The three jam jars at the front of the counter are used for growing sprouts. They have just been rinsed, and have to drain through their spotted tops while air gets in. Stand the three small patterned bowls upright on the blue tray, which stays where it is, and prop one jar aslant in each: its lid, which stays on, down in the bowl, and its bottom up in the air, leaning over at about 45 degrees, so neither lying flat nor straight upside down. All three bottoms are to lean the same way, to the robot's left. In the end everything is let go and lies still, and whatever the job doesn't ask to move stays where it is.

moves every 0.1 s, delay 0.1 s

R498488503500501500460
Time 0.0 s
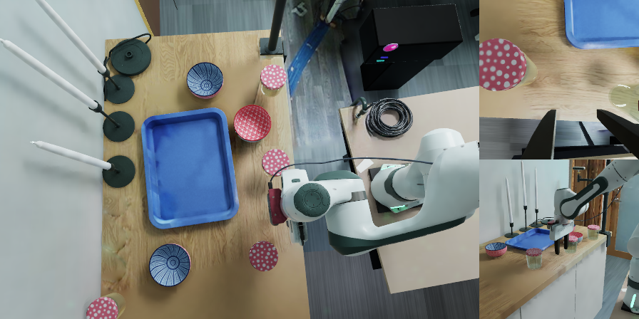C579 R537743256501600499489501599080e644628276

R497476506501502501460
R490463521502504502468
R485460532503505503488
R477471546503506503500
R474482550504506503500
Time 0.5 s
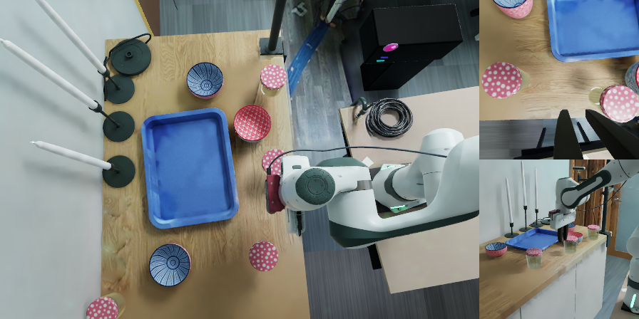C579 R532729266497600502495498600035e648628276

R472492552504506503500
R469493552504506503500
R470494552503506503500
R470495553504506504500
R472508550504506504500
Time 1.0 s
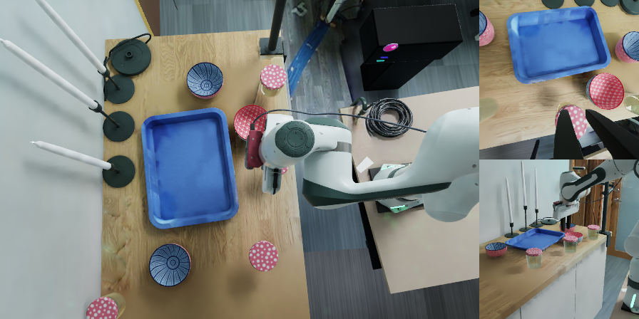C579 R516724297491599509509491599035e637628279

R473519547504507503500
R481528531502505502500
R488527517502503502500
R497513503
R500502501
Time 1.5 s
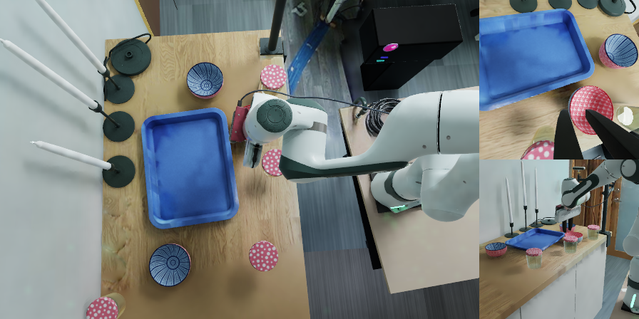C579 R508734311488598514517488598035e626630282

R500497500
hold
hold
hold
R500511500
R500523500
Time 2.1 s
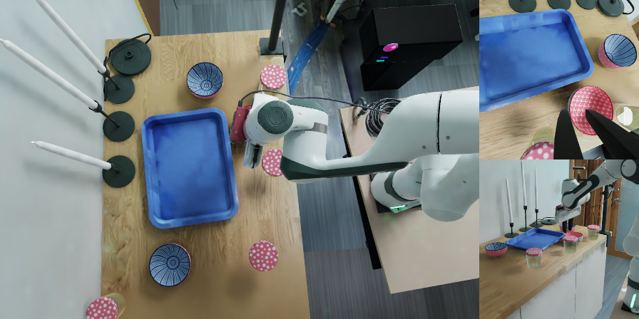C579 R508735311488598515517488598035e625630282

R499531501
R498529503
R498521502
R499518501
R499510501500500500466
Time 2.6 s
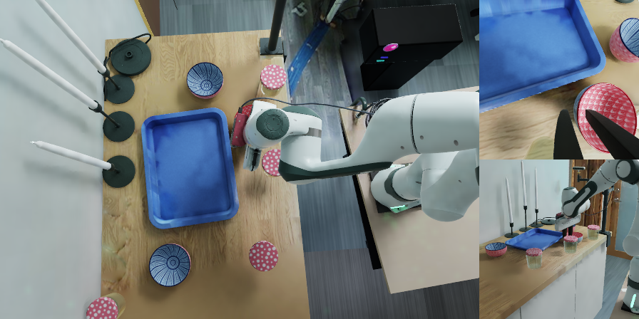C579 R508748311488598514517488598035e620631284

R499503501500500500466
R499498502500500501481
R500499501500499500495
R500499501500499500495
R500499501500500500495
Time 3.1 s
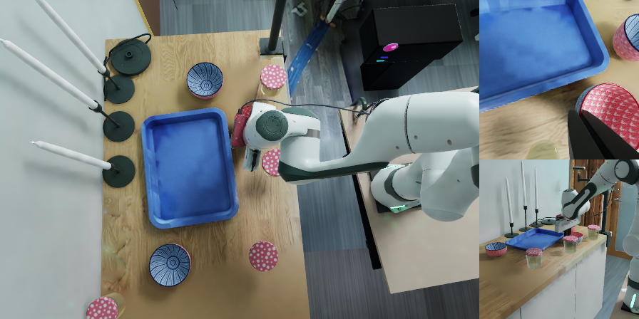C579 R508750311488598514517488598006e618631284

hold
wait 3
R494479498
R488459497
R469451491500501500495
R456462487
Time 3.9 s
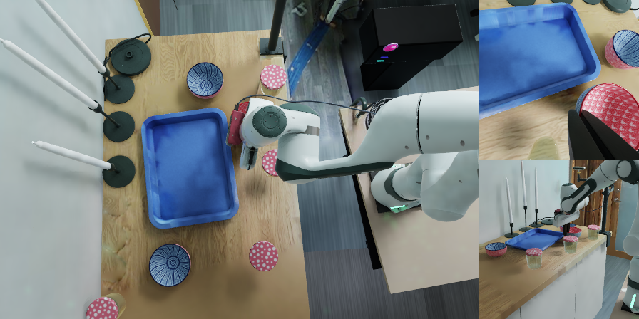C579 R503738310487598515517488598006e619632284

R440486485500502499495
R436497486
R437509487500502499495
R440516487
R461533492
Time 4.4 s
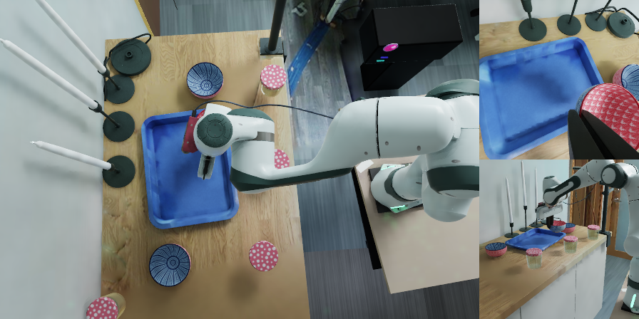C579 R474733302488598514520488597006e600640285

R479545497
R496536501
R497520501
R499504500
hold
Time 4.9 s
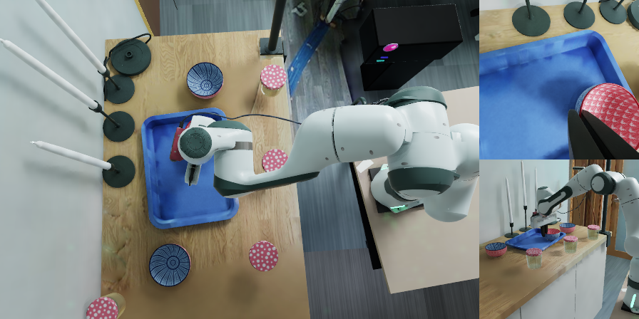C579 R466749300489598514520488597006e588649285

hold
hold
R500501500501501501521
R500501500500501500521
R501501500500500500514
hold
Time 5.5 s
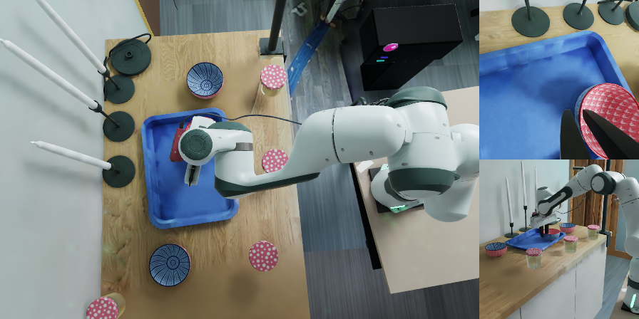C579 R466749300488598515521488597025e588649285

hold
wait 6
R500485500
R500470500
R502457514498499501508
R503458527497499502508
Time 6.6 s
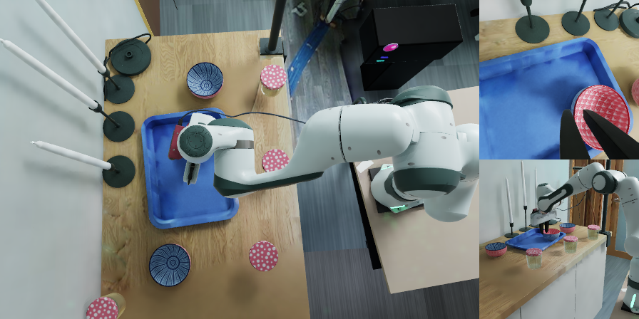C579 R466741301487598514520488597027e590647286

R504476549495498503505
R504491556495498503500
R503500559495498504500
R502499560496498505500
R502498558496497504500
